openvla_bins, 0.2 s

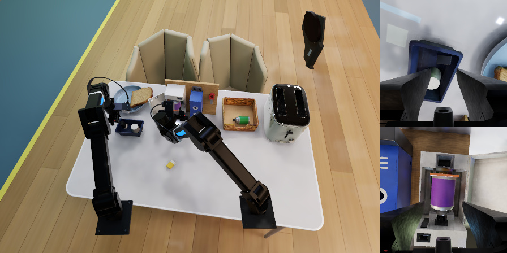R -85 -92 1178, 13 -63 76, -99 -4 13, 61. L -394 -42 1230, 15 49 86, -15 -85 51, 38. Camera 1101, -3 -53 -84

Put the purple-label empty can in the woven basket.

128 128 129 129 125 132 187 128 126 125 128 129 128 118
